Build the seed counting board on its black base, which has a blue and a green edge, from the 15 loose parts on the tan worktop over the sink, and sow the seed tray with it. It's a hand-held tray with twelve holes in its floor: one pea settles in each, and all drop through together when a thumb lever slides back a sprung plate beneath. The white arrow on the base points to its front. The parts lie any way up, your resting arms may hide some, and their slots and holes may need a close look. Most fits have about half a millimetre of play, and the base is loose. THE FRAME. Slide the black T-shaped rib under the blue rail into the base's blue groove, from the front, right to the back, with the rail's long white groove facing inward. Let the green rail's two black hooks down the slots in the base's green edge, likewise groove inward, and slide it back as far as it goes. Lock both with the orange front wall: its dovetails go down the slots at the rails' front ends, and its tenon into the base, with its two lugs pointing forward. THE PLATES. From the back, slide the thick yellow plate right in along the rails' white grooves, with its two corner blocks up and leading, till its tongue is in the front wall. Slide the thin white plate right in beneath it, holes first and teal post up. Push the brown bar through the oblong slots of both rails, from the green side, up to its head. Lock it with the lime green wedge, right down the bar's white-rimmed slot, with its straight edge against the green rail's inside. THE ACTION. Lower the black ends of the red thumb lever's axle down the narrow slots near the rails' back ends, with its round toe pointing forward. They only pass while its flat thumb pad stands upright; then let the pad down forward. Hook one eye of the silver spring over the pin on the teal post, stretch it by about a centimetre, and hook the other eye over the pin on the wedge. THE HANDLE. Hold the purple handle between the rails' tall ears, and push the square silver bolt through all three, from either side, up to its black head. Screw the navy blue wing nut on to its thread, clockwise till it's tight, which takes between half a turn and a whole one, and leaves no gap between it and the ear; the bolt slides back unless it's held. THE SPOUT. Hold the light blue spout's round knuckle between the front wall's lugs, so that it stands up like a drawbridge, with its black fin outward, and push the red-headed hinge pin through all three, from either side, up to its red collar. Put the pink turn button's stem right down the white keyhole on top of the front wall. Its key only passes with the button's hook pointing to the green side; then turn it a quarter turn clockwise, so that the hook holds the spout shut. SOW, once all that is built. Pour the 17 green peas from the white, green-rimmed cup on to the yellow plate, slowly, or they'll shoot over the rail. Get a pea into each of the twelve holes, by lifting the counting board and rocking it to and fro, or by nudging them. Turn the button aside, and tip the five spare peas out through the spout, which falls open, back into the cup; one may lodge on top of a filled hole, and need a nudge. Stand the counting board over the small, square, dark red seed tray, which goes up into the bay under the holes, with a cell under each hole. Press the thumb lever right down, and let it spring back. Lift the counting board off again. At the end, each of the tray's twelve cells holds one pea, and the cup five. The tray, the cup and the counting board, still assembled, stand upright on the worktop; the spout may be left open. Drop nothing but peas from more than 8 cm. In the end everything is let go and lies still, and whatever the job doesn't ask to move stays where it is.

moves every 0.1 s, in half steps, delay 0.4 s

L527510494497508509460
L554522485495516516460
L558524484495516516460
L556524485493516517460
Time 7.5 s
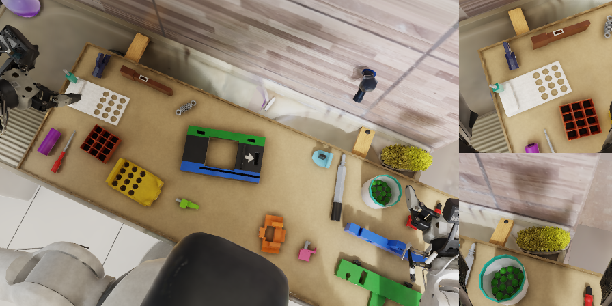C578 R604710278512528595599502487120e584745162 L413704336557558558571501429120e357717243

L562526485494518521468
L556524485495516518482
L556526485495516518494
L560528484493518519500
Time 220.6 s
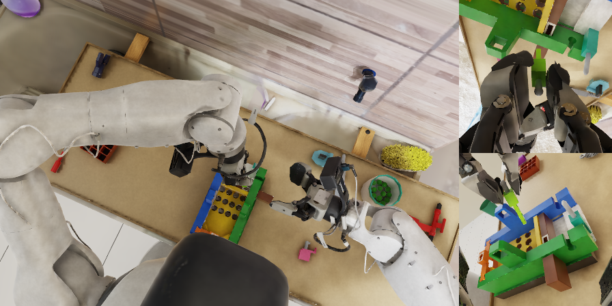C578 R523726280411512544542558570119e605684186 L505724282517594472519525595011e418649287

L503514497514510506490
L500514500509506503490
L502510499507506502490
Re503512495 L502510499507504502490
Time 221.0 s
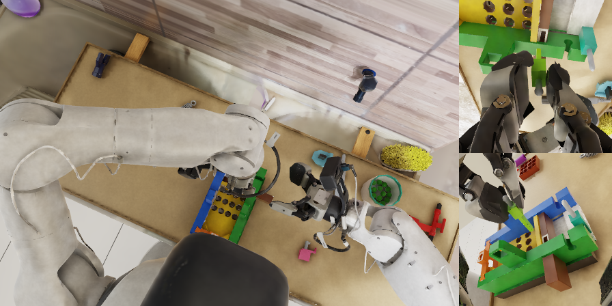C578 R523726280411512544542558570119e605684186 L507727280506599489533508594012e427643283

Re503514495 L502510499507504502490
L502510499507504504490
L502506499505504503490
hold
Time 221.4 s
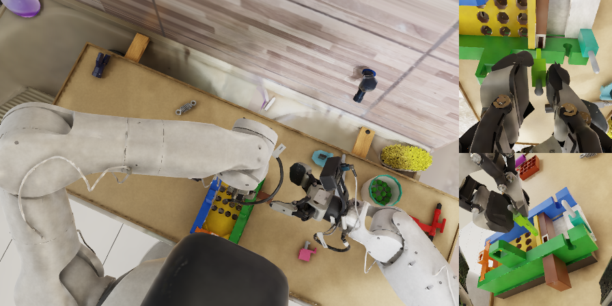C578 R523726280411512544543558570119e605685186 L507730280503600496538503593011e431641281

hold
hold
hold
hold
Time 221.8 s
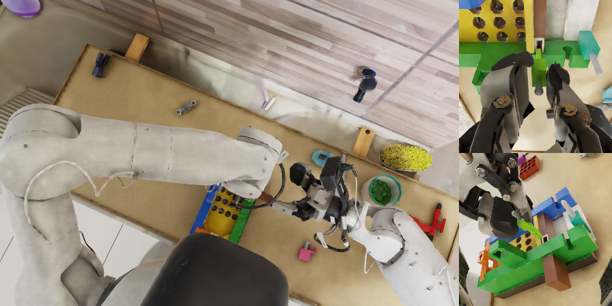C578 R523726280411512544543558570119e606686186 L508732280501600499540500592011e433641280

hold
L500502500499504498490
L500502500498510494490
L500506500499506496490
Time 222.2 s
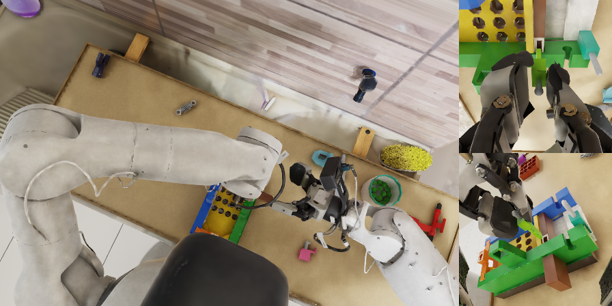C578 R523726280411512544542558570119e606686186 L508732280501600499540500592011e433641280

L499510498
L499512498
L500512500
L500508500
L498504501
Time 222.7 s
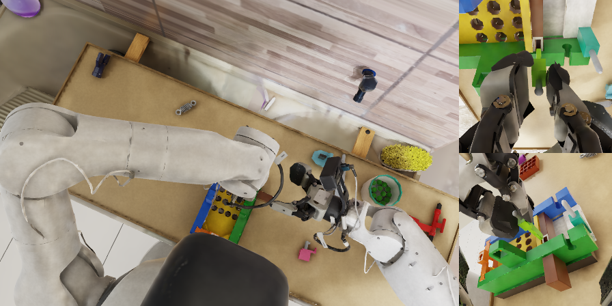C578 R523726280411512544542558570119e606686185 L508732280504600499544499590011e431641281

hold
hold
hold
hold
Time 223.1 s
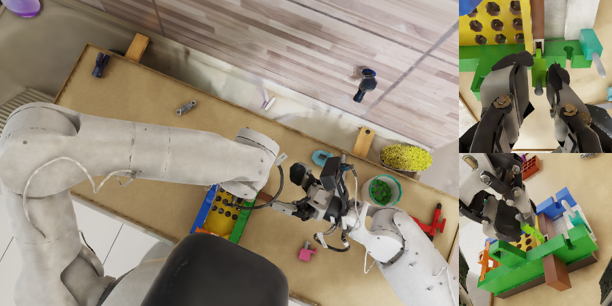C578 R523726280411512544542558570119e606686185 L508734280504600499544499590011e432642281

L500506500
L500508500
L500510500
L500510500
L500510500
L500510500
L500506500
hold
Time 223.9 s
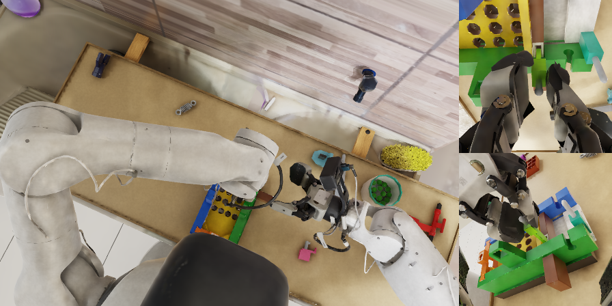C578 R523726280411512544542558570119e606686185 L508735280504600499544499590011e432642281

hold
hold
L502508499500500500509
L502516499499500502500
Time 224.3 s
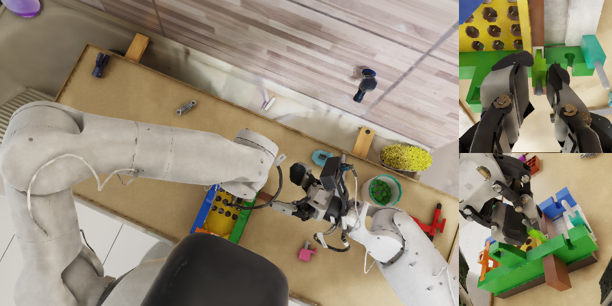C578 R523726280411512544542558570119e606686185 L508737280504600499544499590011e433643282

L499520498
L502516499501498502500
L502512499
L500510500
L500510500
L499508498
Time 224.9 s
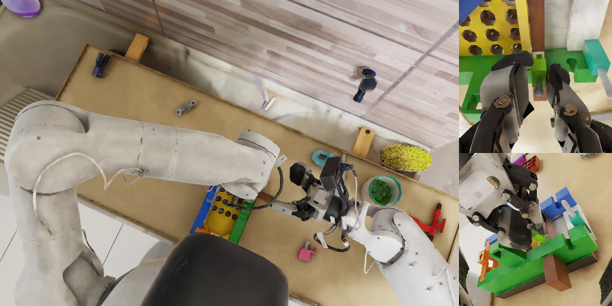C578 R523726280411512544542558570119e606686185 L508739280503600499544500590012e434644282

L499508498
L500510500
L500508500
L499506498
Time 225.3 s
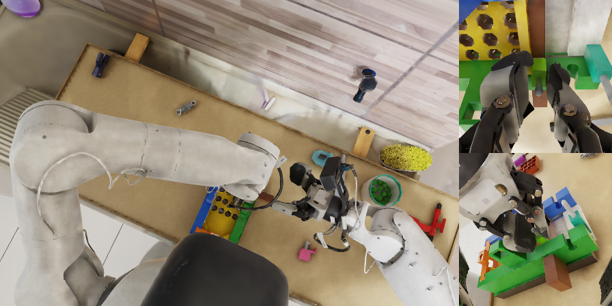C578 R523726280411512544542558570119e606686185 L508741280502600499543500590012e435644283

hold
hold
hold
hold
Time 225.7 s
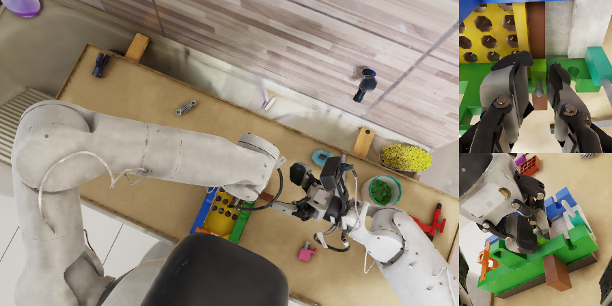C578 R523726280411512544542558570119e606686185 L508742280503600499543500590012e436645283

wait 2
L500502500499500502514
L500502500499500502511
L499502498500500500507
L497502497
L497502497
L497502497
R514476512507502489460 L497472497
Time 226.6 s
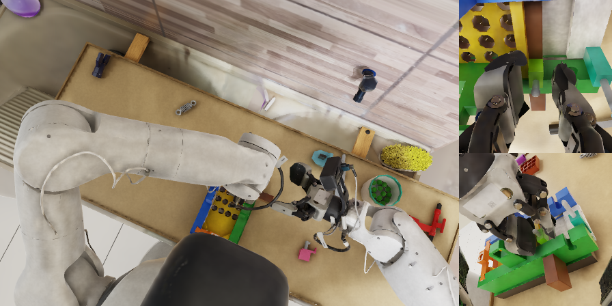C578 R523726280411512544542558570119e606686185 L509743280502600499543500590022e436645283

R527452525514506479460 L497442497
R536456535521506475460 L500426515497488490500
R540478534525506471460 L498430526492474481500
R544496535525506471463 L490444530490470480500
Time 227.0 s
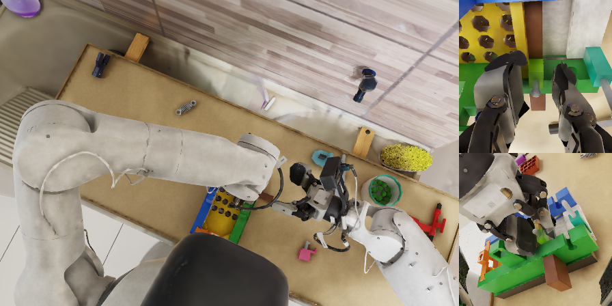C578 R523725281411514544543557570113e606686185 L508742279502600499543500590022e435644283

R542494535525504473478 L486454529490470480500
R542496535525504471493 L487460527489468478500
R542494533527502471500 L487460527489468478500e434500491
R539494530525500473500 L487462527488470481500e438502490
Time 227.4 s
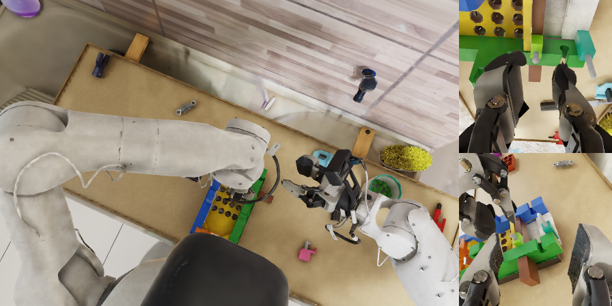C578 R530720287417523550555537575053e605683183 L507730281510599495532502595022e426642282

R538494528525500473500 L488462529490470480500
R535494525525498471500 L488464529489470478500
R537494524525496473500 L487466527489470478500
R534492521525494473500 L487466527488468481500
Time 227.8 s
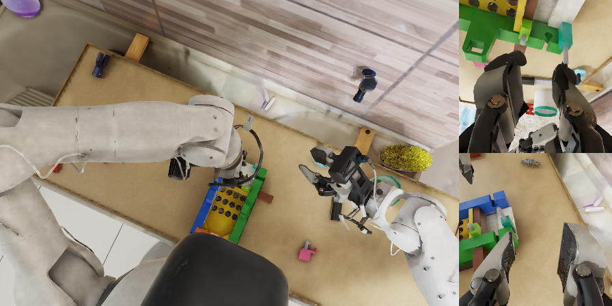C578 R539720294423530557562510578039e605683183 L505723286526596490511508599022e412643281

R533494519523494472500 L487466525488470481500
R528492516523492472500 L487466527489470478500
R527492515523490474500 L487466527489470478500
R527492513521488475500 L485466527489470478500
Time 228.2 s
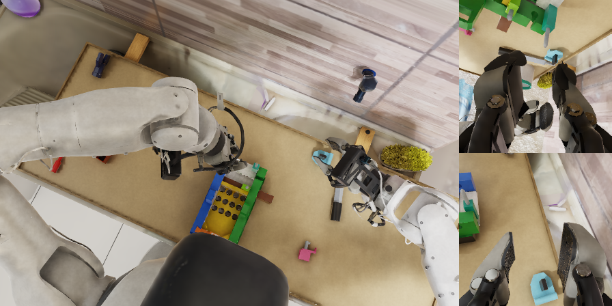C578 R547719299429534562559482578039e605682183 L502716292542590489490516598022e400646280

R528494510521488473500 L485468527489470478500
R525496507520486471500 L487468525488470481500
R522498504519486473500 L487468525488470481500e458522479
R521498502517484474500 L487468527489470478500
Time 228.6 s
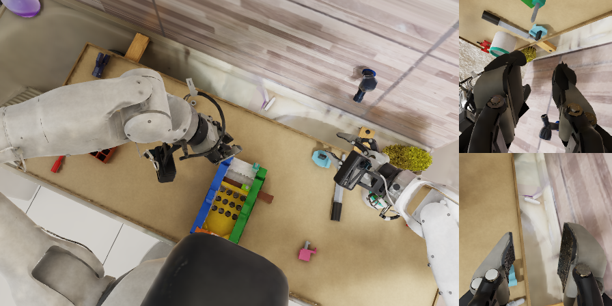C578 R554718302432537563548457577039e605682184 L500710297557582493472527592022e389651278

R523500501516484472500 L485468527489468478500
R525502499516482470500 L490478516494482487500
R524502495514480471500 L497490503
R525504492513480473500 L500494500
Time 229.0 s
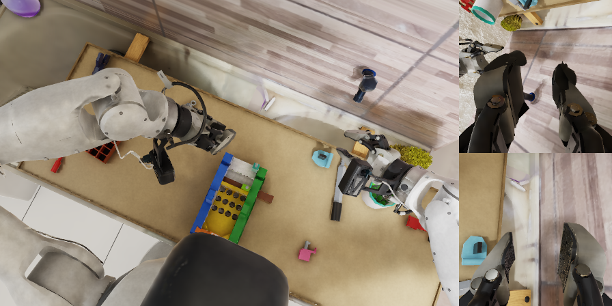C578 R559717303434542562529438573039e605682185 L497705302569573500457540581022e380657275

R527508492512480471500 L501494502
R530514489508480470500e494478506 L501494502
R529514487508480470500e494476506 L501494502
R535516483505480469500 L501496502
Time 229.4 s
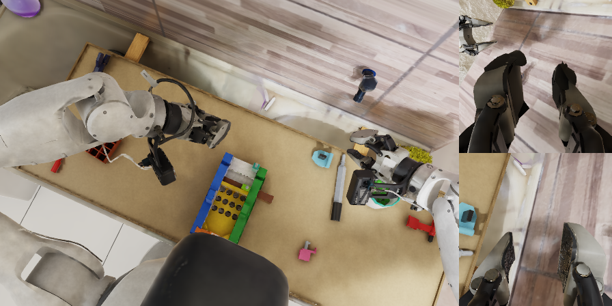C578 R564718302435549558504427568039e605681186 L496702304573568505452546574022e375660273

R536518481503478470500
R540518479501478470500
R543520476499480471500
R547522475497480470500
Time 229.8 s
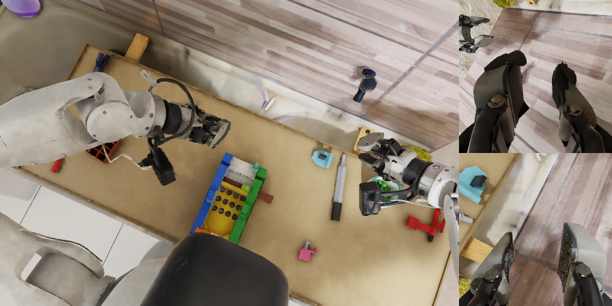C578 R570721299438559551478424561039e604677187 L496702305574568505452546574022e375660273

R550522472497480470500
R554522471494480468500
R557522468492480469500
R560520469491482469500
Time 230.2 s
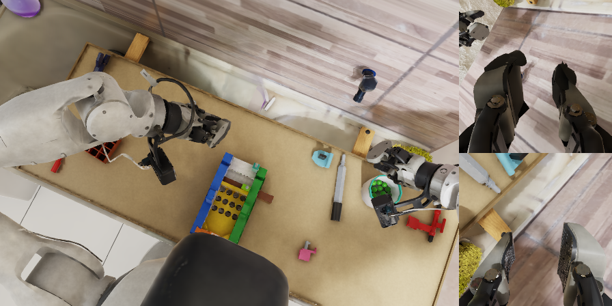C578 R578725294445572542452431555039e603674188 L496702305574567505452546574022e375660273

R563520468489484470500
R540510479494490481500
R542510479493492483500e487476506
R555514468489488476500e484470509
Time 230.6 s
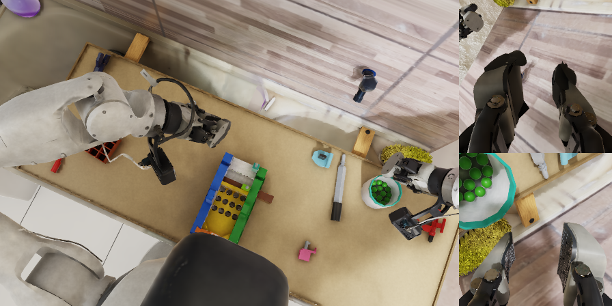C578 R589730288457585531430447548039e601671189 L496702305574567505452546574022e375660273

R549510475490492480500
R547508475490492482500
R559514467489490476500
R551510474490492480500
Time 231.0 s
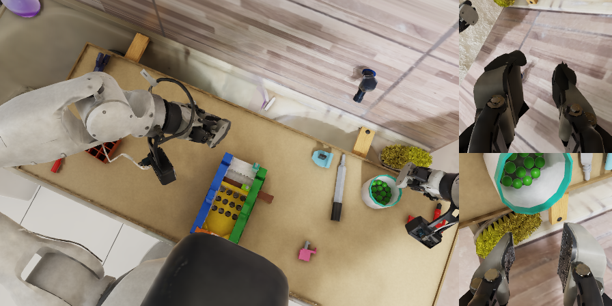C578 R599733282468592522419462544039e600668191 L496702305574567505452546574022e375660273

R548510473488492481500e483474514
R556514470487492479500e480470517
R556514470487494479500
R532506482492498488500
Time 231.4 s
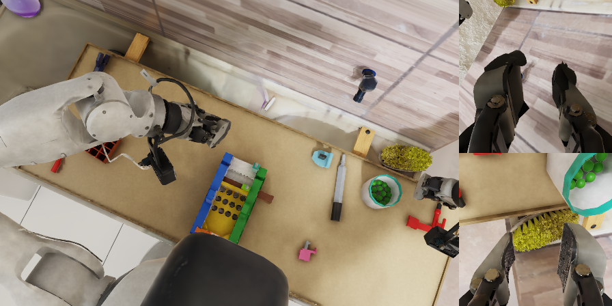C578 R610736276481597513411478540039e598664192 L496702305574567505452546574022e375660273

R518514490496500493500
R520522490496498493500
R519526488496498493500e491490511
R514522490496498493500e490486514
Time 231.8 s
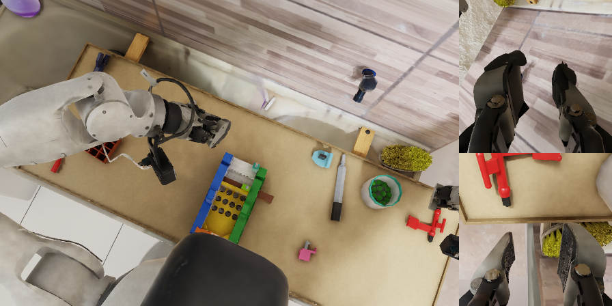C578 R619739271494600505407492536039e595661194 L496702305574567505452546574022e375660273

R514514490494498494500
R510510493
R510510493497500497500
R509508495
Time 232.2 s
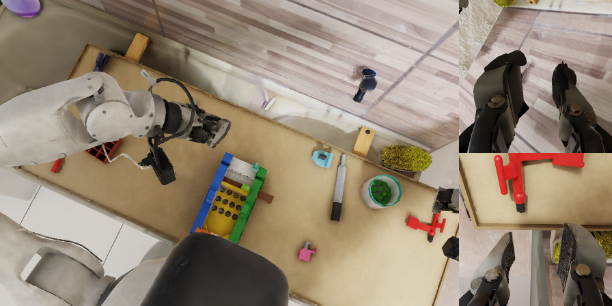C578 R623743270498600503407497536039e595660196 L496702305574567505452546574022e375660273

R507508496499500496500
R509510495e492492509
R506510494497500497500e491490511
R506504494
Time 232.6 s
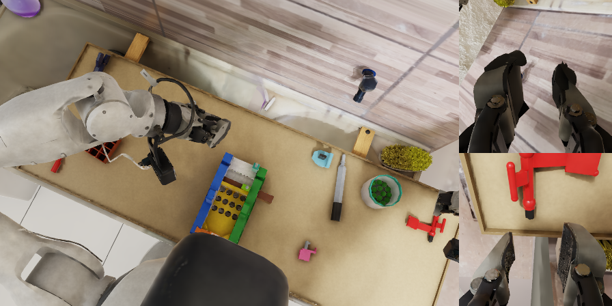C578 R625745268500600501406500535039e594660197 L496702305574567505452546574022e375660273

hold
hold
hold
hold
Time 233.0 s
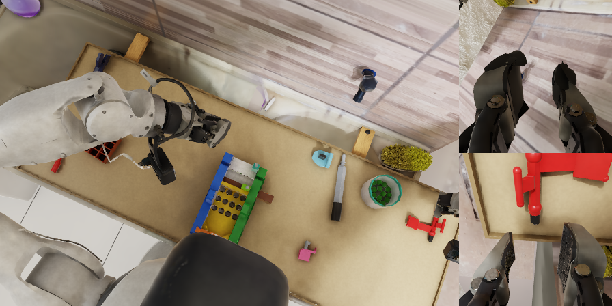C578 R626747268502600500406502535039e593659198 L496702305574567505452546574022e375660273

hold
R502518499
R502532499
R501536498
R501530498
R501516498
R501512498
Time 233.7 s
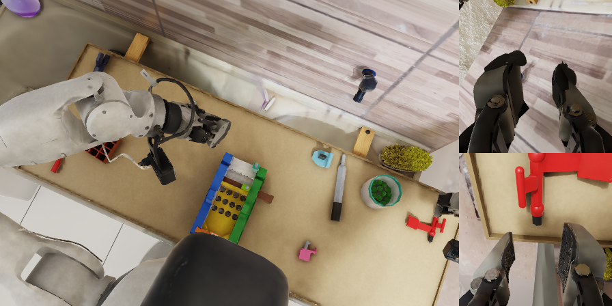C578 R626748268503600500406503534039e593659199 L496702305574567505452546574022e375660273

R501514498
R501516498
R499516498
R499514498
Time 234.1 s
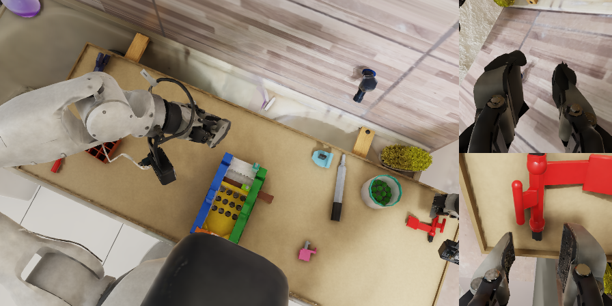C578 R627753268503600499406503534039e594661200 L496702305574567505452546574022e375660273

R499512498
R499510498
R499508498
R501504498
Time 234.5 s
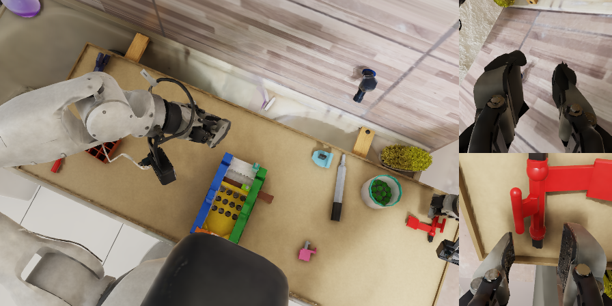C578 R627756268503600499406503534039e595662200 L496702305574567505452546574022e375660273

R502502499500502500461
R500500500500500500461
R500500500500500500475
R500498500500500500488
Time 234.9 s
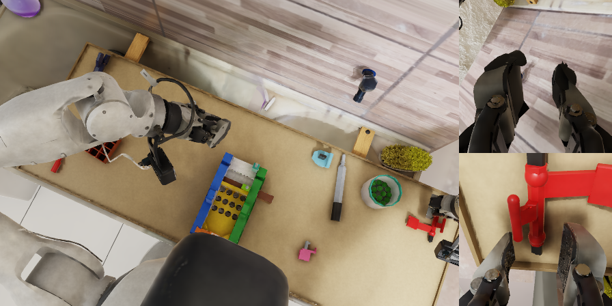C578 R627758267503600499406503534039e595663201 L496702305574567505452546574022e375660273

R500498500500500500488
R500500500500500500488
hold
hold
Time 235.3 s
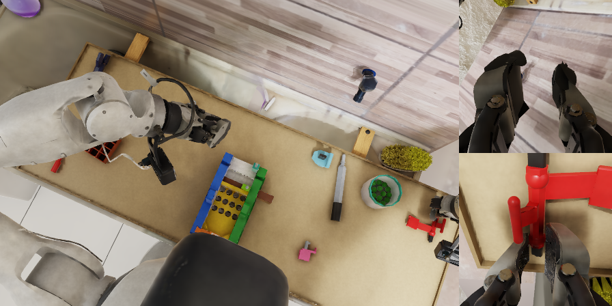C578 R627758267503600499406503535013e595662200 L496702305574567505452546574022e376660273

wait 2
R500482500 L521488487
R500464500 L542476474
R494442506504500501490 L547492481
R486430510507500502490 L541514491
R483426512509500503490 L538524495497500503500
R488456508507500502490 L522516495
R477464513511500503490 L506506500
R459458517514500506490e489476472
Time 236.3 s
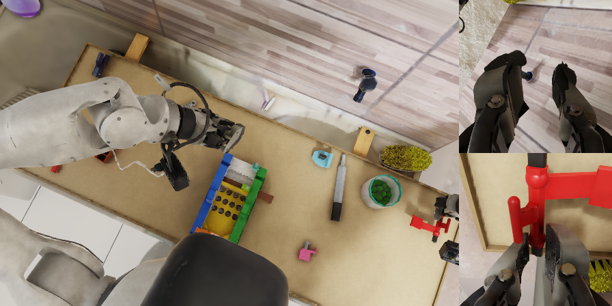C578 R626750267502600500406502535013e594660198 L504699301574567506452547575022e380655274

R453442523519500507490e486472467
R474464512511500503490
R469472514511500503490
R452468521517502507490
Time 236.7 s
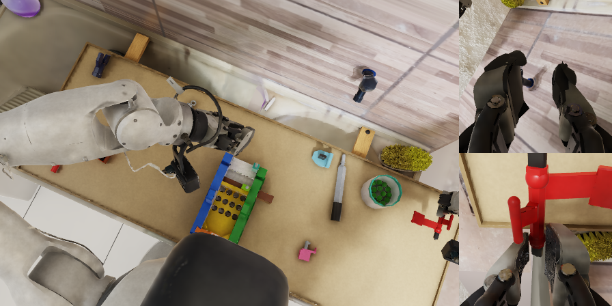C578 R621740270500600507406497535013e593656194 L507701301573568505452547574022e384653276

R441456526521502508490
R465472515514500504490
R463476516514500504490
R448470522517502507490
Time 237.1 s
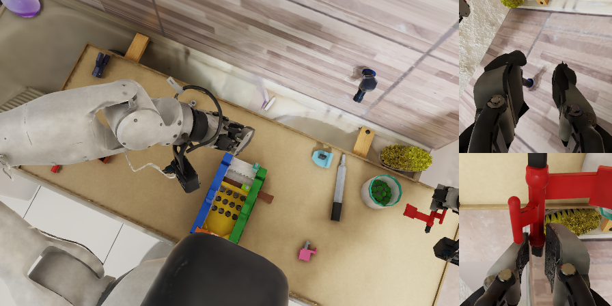C578 R614732273496599516407491535013e591653188 L507701301573568505452547574022e385653276

R437462526519500509490
R461476516512500505490
R461480516512500505490
R447474525514502506490
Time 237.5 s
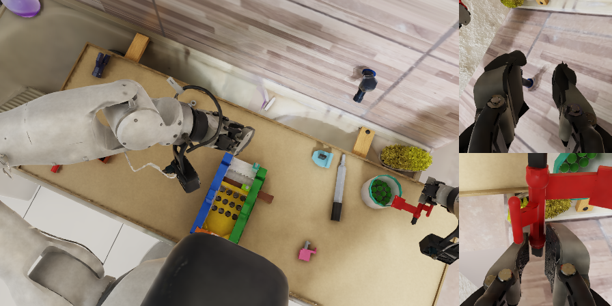C578 R605726277493596528408483535013e591652183 L507701301573568505452547574022e385653276

R435468526517502507490e493492485
R461480516511500503490
R460482514509500503490
R446476523512502505490
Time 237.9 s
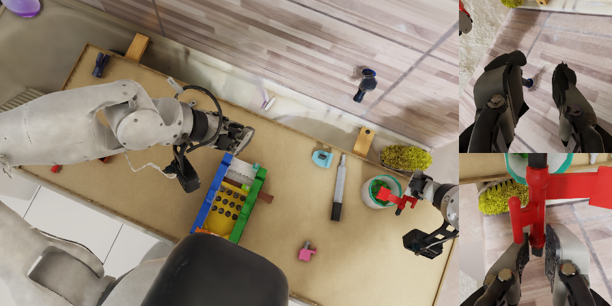C578 R595721281489592538409475534013e591652179 L507701301573568505452547574022e385653276

R435470526514500506490
R460482514509500503490
R459482515507500504490
R446476523510502505490
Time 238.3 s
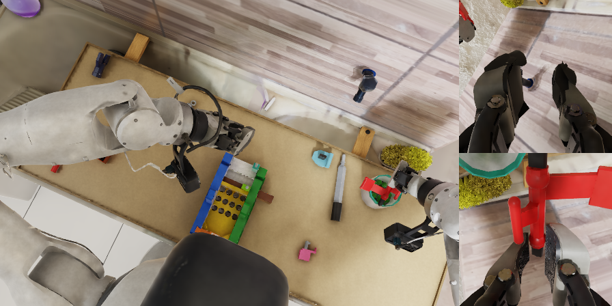C578 R586716285486588546411469533013e590651177 L507701301573568505452547574022e385653276

R433474527512502505490
R459486515507500502490
R459488515506498500490
R446482523509502501490
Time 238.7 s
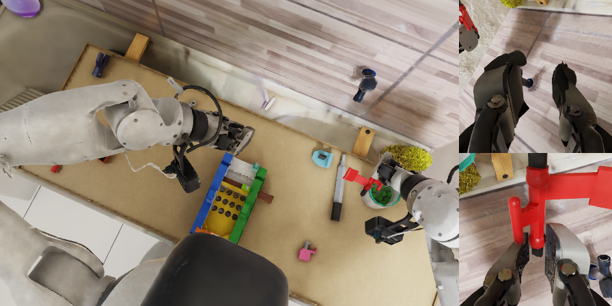C578 R576712290484583553413463532013e589650177 L507701301573568505452547574022e385653276

R430478526509500503490
R457488515
R459490515504500501490
R444486523506502500490
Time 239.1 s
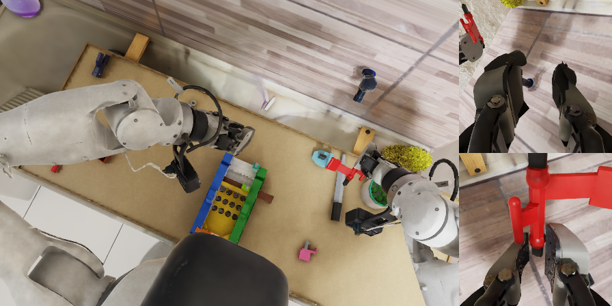C578 R566708294483579559414459530013e588649178 L507701301573568505452547574022e385653276

R430482526508500500490
R456492514
R456496514504498499490
R444496523506500500490
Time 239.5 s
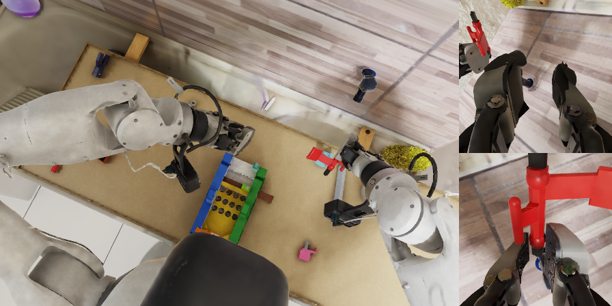C578 R556704298482576563415456529013e587647182 L507701301573568505452547574022e385653276

R436498524508498498490
R456502514
R469514509
R476522510502500499490
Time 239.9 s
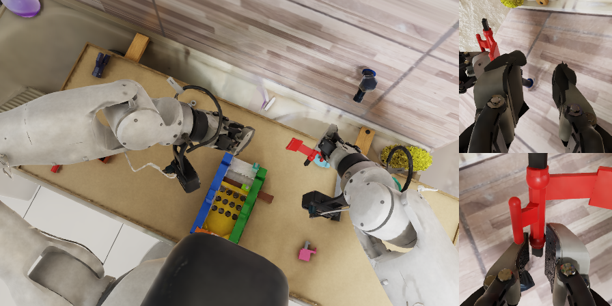C578 R546702303483573567415455528013e584644186 L507701301573568505452547574022e385653276

R479526506
R480522504
R484518503502500499490
R486514502
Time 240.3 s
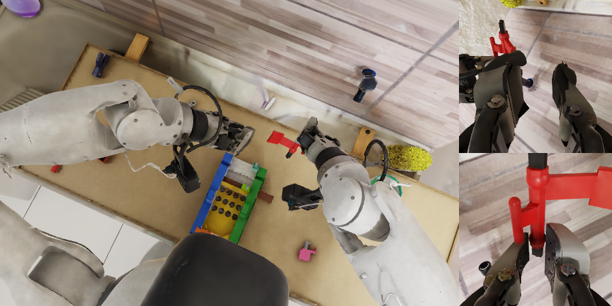C578 R538703306483571569415455526013e581643191 L507701301573568505452547574022e385653276

R488512502
R490508503
R490508503
R490510501
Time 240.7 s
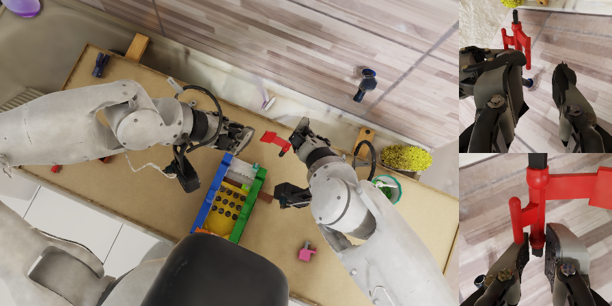C578 R535706307484570570415455526013e580643195 L507701301573568505452547574022e385653276

R490510501502498499490
R492506500
R496502499
hold
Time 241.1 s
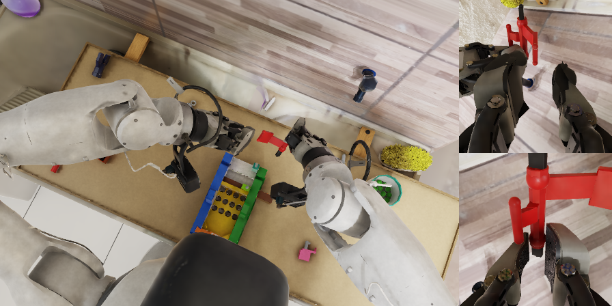C578 R533708308484570570415455526013e580643196 L507701301573568505452547574022e385653276

hold
hold
L513512502
L525522505
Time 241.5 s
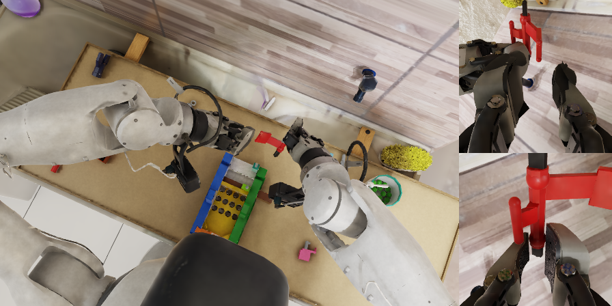C578 R533709308484569570414455525013e580643197 L507701301573568505452547574022e385653276

L525524501500502500500
L521518500
L511510501
L508508500
L511510501
L510510499
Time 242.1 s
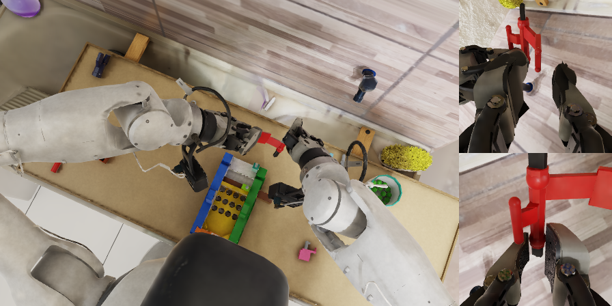C578 R532709308484569570414455525013e580643197 L512705302574568505452547574022e388652278

L508508500
L508506500
L506506498
L506506498
